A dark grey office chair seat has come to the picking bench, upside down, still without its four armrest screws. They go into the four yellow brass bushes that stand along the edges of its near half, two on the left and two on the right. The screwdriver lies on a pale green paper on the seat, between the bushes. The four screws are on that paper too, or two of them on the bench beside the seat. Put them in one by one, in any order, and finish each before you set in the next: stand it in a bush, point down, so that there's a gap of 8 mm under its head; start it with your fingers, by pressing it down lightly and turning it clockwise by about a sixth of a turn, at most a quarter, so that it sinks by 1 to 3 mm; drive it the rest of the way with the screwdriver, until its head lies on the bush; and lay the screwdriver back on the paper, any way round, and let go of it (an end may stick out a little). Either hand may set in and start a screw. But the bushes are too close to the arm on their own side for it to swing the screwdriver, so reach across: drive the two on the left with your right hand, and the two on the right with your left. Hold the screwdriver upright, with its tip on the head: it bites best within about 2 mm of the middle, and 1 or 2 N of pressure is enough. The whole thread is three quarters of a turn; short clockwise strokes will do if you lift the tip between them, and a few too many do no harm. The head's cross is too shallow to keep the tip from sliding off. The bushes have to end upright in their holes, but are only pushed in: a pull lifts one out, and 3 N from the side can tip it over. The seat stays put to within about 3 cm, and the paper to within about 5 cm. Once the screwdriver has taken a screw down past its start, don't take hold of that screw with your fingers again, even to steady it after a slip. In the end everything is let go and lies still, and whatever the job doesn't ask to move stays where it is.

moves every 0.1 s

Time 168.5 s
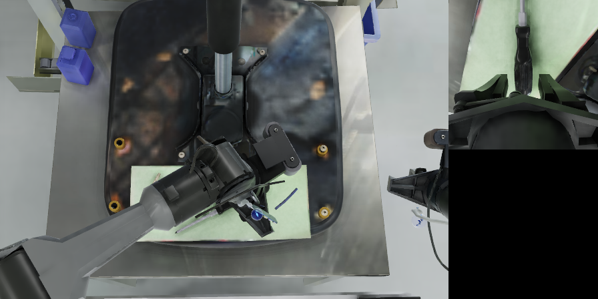C573 R579701303504587549401499511023 L511709299521597512454499589036

L503515502499500501500
L503513502
L503513502499500502500
L502513502
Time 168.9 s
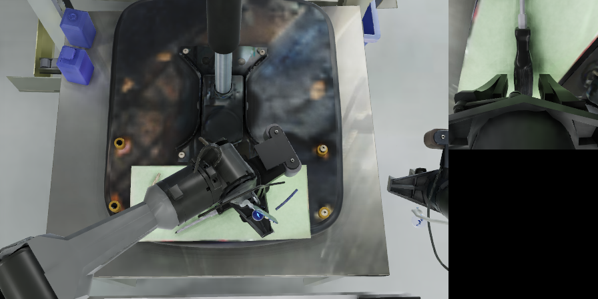C573 R579701303504587549401499511023 L511712299520597511454499589036

L502513502
L502512501499500501500
L502509501
L502507502
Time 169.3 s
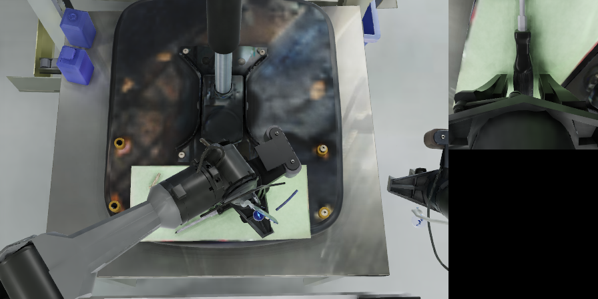C573 R579701303504587549401499511023 L511714299519598510454499589036

L502506502
L502506501
L502506502
L502504501
